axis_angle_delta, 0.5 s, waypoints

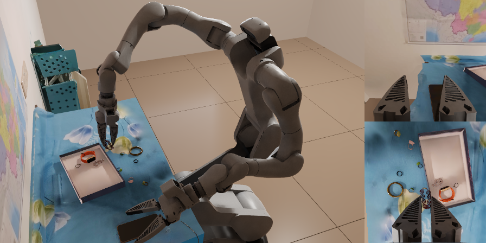R 424 -187 69, 10 3 -99, 99 1 10, 30. L 423 336 95, 93 0 -38, 0 -100 0, 119. Base. Camera 525 1131 1060, -27 -78 -56, -94 33 0

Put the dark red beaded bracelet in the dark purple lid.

right position: 8.9 6.3 -0.2; rotation: 0.24 -0.52 -0.82 15.1; gripper: 2.6
left position: 0.0 0.0 0.0; rotation: 0.20 0.67 0.71 0.1
base: 0.0 0.0 0.0
